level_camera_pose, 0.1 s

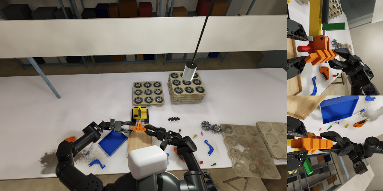R 11 1008 502, -88 22 43, -2 -91 42, 28. L -75 1040 528, 96 26 8, 2 22 -97, 35. Camera 1258, 0 77 64, 100 0 0
R503752376412522543498409542028 L481760382596526508502522403035

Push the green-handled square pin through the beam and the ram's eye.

R503752376412522543498409542000 L476759382596526508502522403035
